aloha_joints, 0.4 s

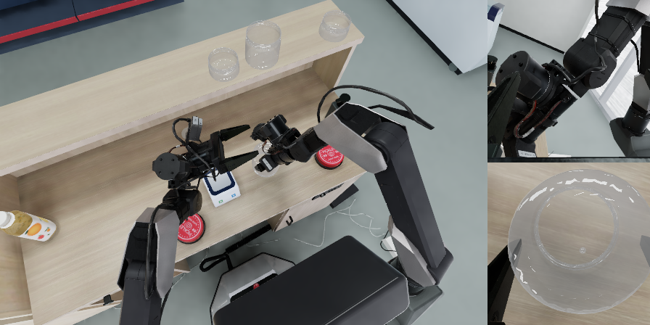R joints 17 126 -65 -9 -4 -3, 437 -220 70, 41 10 -90, 24 -97 0, 97. L joints -34 153 -113 -73 -67 -44, 412 -124 310, -18 -94 29, -83 30 47, 106. Camera 152 27 846, 36 -20 -91, -48 -88 0
[-0.595, 2.671, -1.981, -1.277, -1.163, -0.771, 1.00, 0.295, 2.194, -1.140, -0.164, -0.078, -0.052, 0.91]

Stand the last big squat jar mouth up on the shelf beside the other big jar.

[-0.595, 2.671, -1.981, -1.277, -1.163, -0.771, 1.00, 0.290, 2.190, -1.140, -0.170, -0.077, -0.057, 0.53]
